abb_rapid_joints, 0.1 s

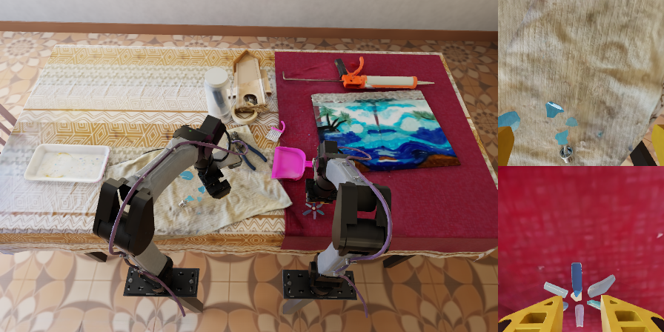R joints -3 92 51 -47 0 0, 261 -245 36, 3 -1 -100, -6 -100 0, 22. L joints -24 93 72 -61 5 34, 285 87 123, 9 -14 -99, -85 -52 0, 93. Camera -148 -16 955, 50 0 -87, 1 -100 1
T_ROB_R: MoveAbsJ [-3.1,92.2,51.0,-46.9,0.0,0.3], vmax, fine, tool0;
T_ROB_R: g_MoveTo 22.0;
T_ROB_L: MoveAbsJ [-23.9,93.2,72.2,-60.9,5.2,34.2], vmax, fine, tool0;
T_ROB_L: g_MoveTo 92.7;

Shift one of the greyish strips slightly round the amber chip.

T_ROB_R: MoveAbsJ [-3.1,92.1,51.3,-46.9,0.0,0.0], vmax, fine, tool0;
T_ROB_R: g_MoveTo 23.0;
